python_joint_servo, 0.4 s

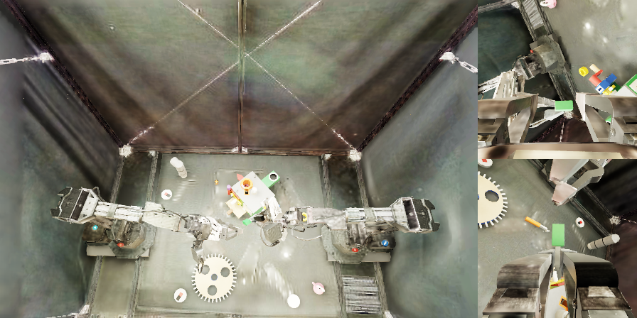R joints -1 -22 30 -7 27 -37, 13 -51 290, 6 81 -58, 72 37 59, 5. L joints -8 -14 20 13 30 97, -28 7 309, 1 -82 -57, 39 53 -75, 42. Camera -223 0 1250, 44 0 -90, 2 -100 1
right.servo_j([-0.011, -0.383, 0.516, -0.124, 0.478, -0.653])
right.gripper.move(0.005)
left.servo_j([-0.135, -0.247, 0.344, 0.225, 0.518, 1.693])
left.gripper.move(0.042)

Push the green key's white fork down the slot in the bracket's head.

right.servo_j([0.070, -0.400, 0.551, -0.152, 0.445, -0.674])
right.gripper.move(0.000)
left.servo_j([-0.135, -0.256, 0.346, 0.224, 0.511, 1.682])
